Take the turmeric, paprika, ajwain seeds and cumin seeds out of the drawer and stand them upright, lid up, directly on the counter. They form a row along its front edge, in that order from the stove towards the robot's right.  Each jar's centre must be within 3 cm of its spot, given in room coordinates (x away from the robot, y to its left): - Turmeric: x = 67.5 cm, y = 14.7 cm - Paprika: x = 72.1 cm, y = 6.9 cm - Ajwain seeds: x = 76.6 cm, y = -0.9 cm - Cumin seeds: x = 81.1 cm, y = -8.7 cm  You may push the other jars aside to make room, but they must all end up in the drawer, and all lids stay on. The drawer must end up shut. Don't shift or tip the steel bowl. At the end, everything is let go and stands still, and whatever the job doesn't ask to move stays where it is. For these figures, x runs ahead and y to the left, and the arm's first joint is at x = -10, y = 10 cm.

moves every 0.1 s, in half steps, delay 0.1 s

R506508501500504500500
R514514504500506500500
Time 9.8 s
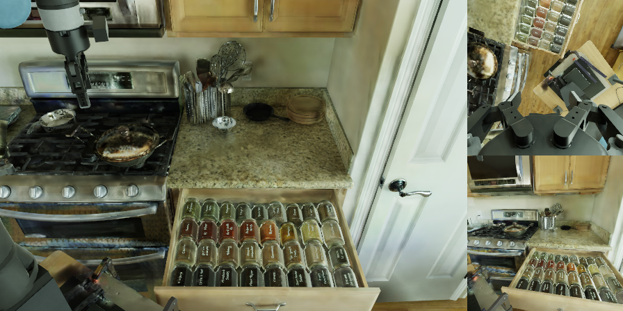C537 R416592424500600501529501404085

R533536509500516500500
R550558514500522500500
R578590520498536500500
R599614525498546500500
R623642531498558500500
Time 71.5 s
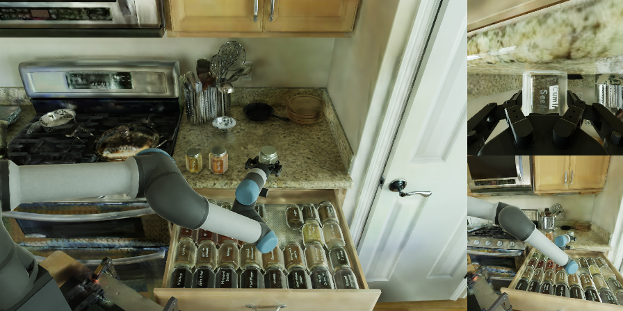C537 R536718527534523591406499535074

hold
hold
hold
hold
hold
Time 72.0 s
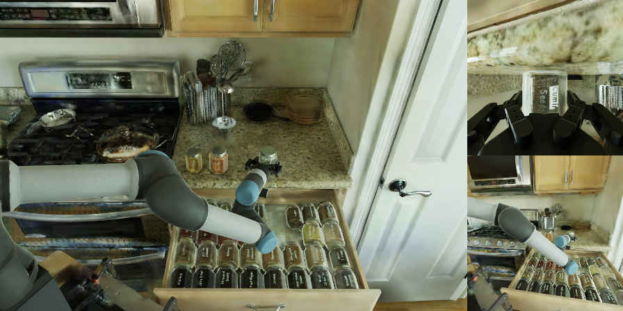C537 R536718527534522591406500535074

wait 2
R500500500500500500514
R500500500500500500512
R499498494500500500512
R496496489500500500512
R487484464500500500512
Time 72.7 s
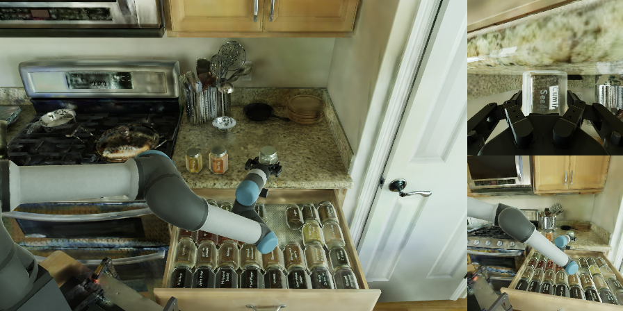C537 R536718527534523591406499535085

R481470440
R470446406498502500500
R460424379496500499500
R458414364484498502500
R457408356473496504500
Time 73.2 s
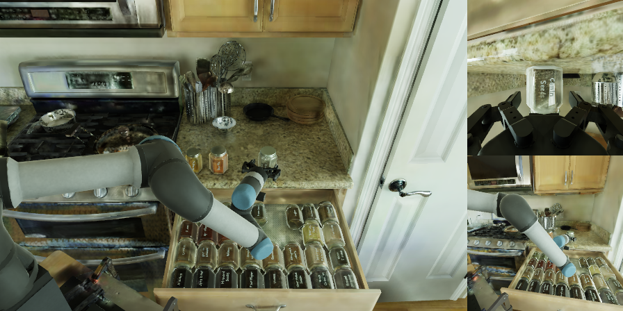C537 R532713515534524591406499535085

R470424368450492509500
R480440380431488512500
R492462394410482517489
R500480405396480518489
R503504415386476521489
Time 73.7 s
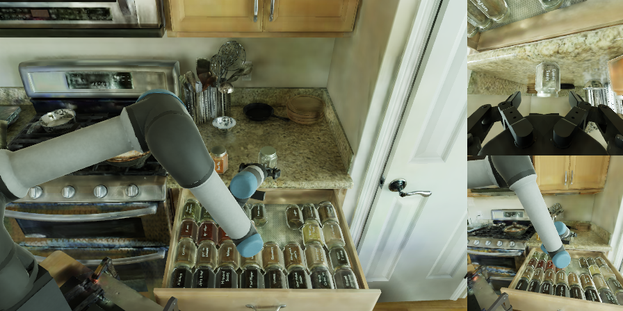C537 R529705498527554580405504530085

R502522423379474522490
R498560435375474523500
R496590445375472525500
R496626459379474524500
R497652469385474523500
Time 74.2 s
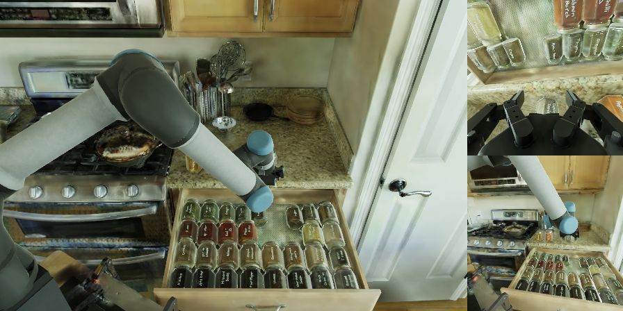C537 R530714488510594533401506514074

R493666479400478519500
R492672485415482515500
R492654489438486511500
R493636491456490507500
R495602493473494506500
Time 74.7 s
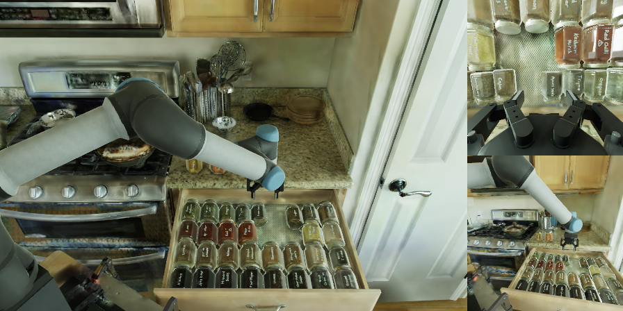C537 R530738486501599489400501503074

R495574493483496504500
R497546495491498503500
R497528495
R496516497
R496510497
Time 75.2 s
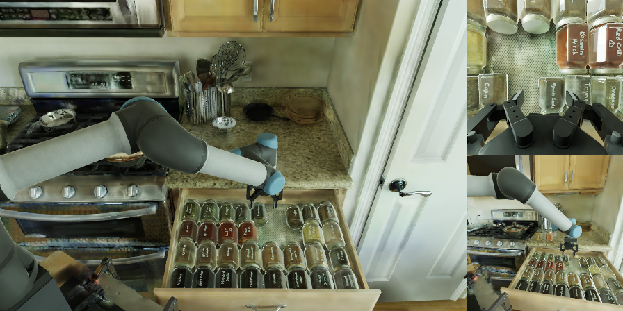C537 R530746486499599483400500501074

R496508497
R496506497
R498504498
hold
hold
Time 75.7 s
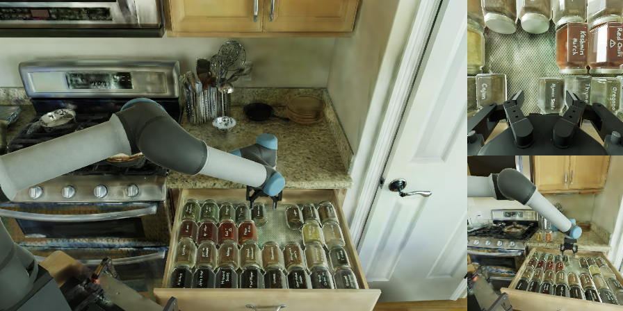C537 R530747485499598483400499501074

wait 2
R500506500
R498512502
R498526502
R495538503
R497548504
R498552502
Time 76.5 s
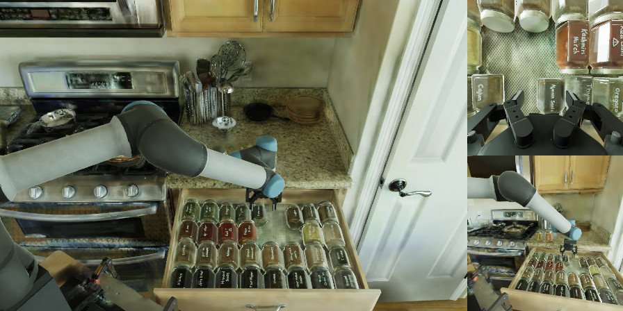C537 R529751485499598482400499501074

R504552501
R510550502
R514546500
R516542500
R516536498
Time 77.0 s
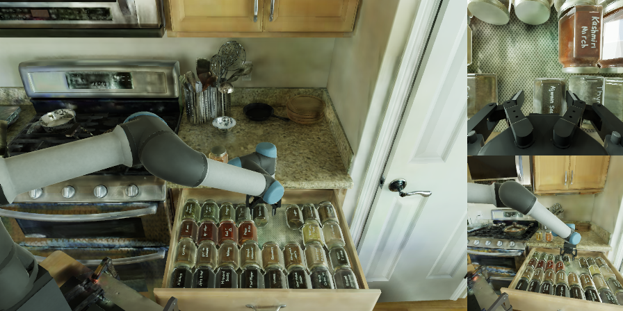C537 R530758486499598482400499501074

R515532496
R513524496
R511520496
R507514497
R505510497
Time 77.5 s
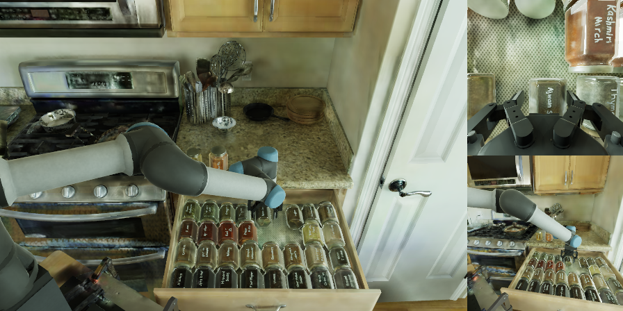C537 R532762486499598482400499501074

R505506497
R505502497
R505500497500502500460
R503498496500502500460
R503498496500502500460
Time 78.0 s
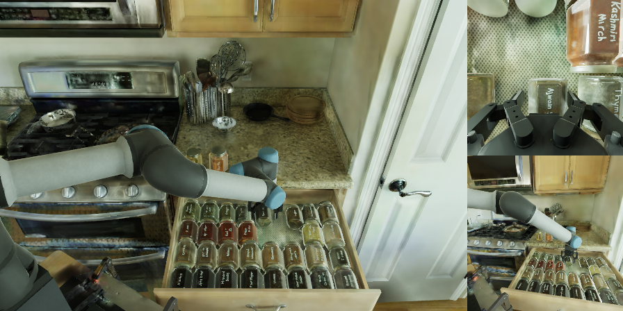C537 R532763486499598482400499501074

R503498496
R503498496500500500460
R503498496500500500460
R503498496500500500460
R503498496500500500460
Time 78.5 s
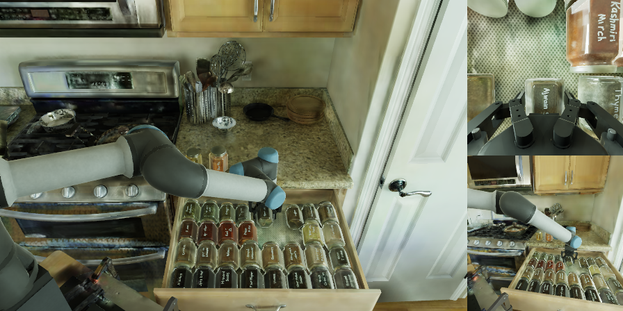C537 R532763486499598482400499501062

R502498498
R502498498
R502488498
R502478498
R502448498
R504420499
R508376501
R510342502
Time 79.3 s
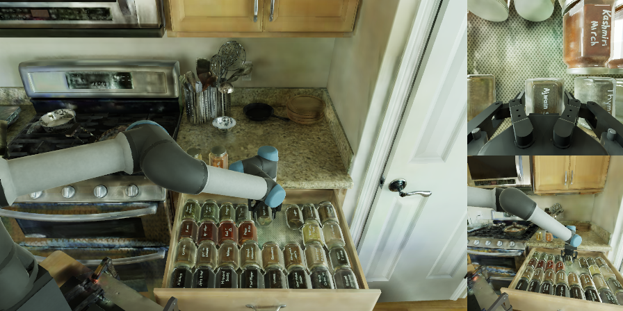C537 R531758485498598482400498501062

R505314505510502498490
R501296506521502497490
R486294514543502496490
R473294518561500497490
R456318526583500497490
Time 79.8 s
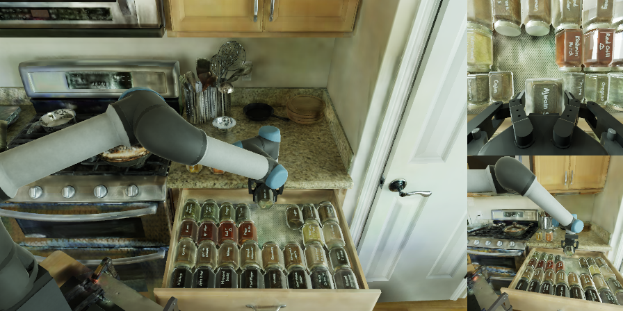C537 R530732487498600492400498502062

R443340532602500497490
R432378536616500495490
R423408539624500495490
R422434547628500495490
R423448555630500496490
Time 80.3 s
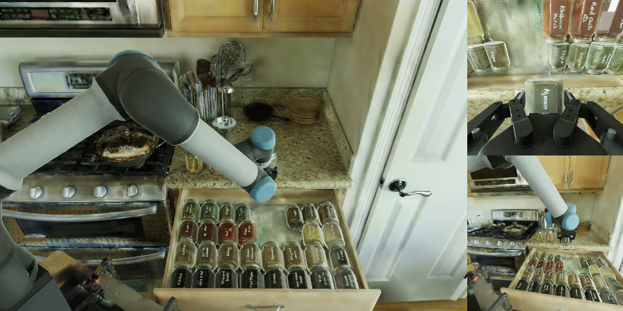C537 R520715492499589547400498502062

R434458577626500495490
R441468594624500497490
R454480616610500497490
R465490634600498497490
R474510634577496498490
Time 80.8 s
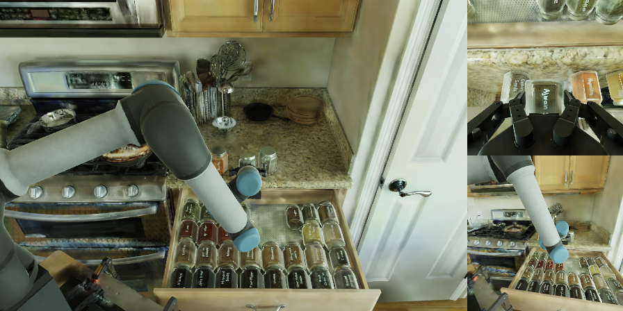C537 R513711507503543590400499503062

R478528630561496499490
R481540608540496500490
R486548591524498500490
R488544563514498500490
R492538541508498499490
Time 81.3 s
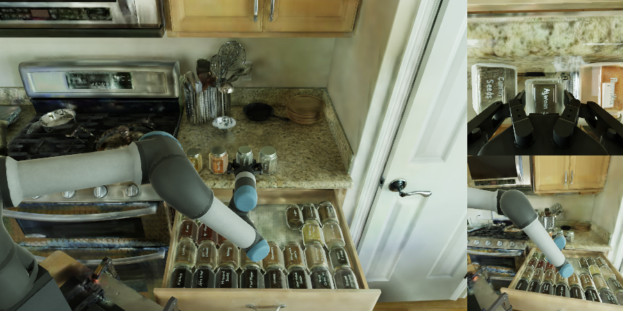C537 R511716525501519598400499502062

R494530523
R498522512
R499516506
R499510504
R500506502
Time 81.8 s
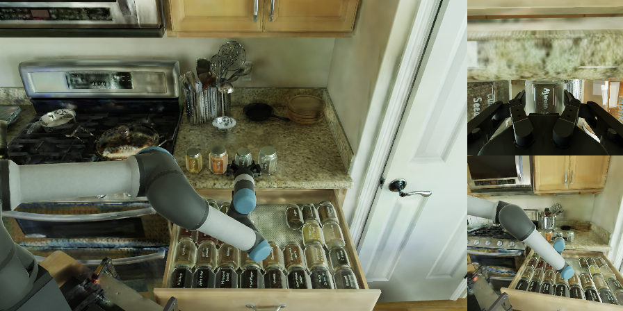C537 R511720528501518598400499501062

hold
hold
hold
hold
hold
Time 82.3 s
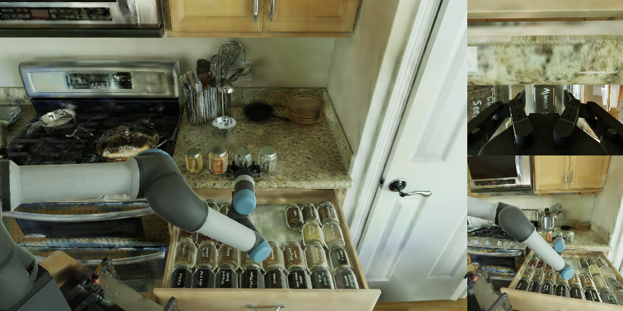C537 R511721528501518598400499501062

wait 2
R500498500500500500514
R500500500500500500513
R499498494500500500513
R500496488500500500513
R500486462500500500513
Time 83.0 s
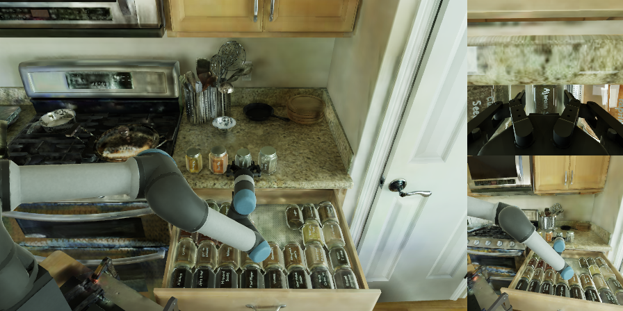C537 R510721527501518598400499501075

R502472436
R503450399
R504430369498502498500
R502420340492502499500
R501414320486502498500
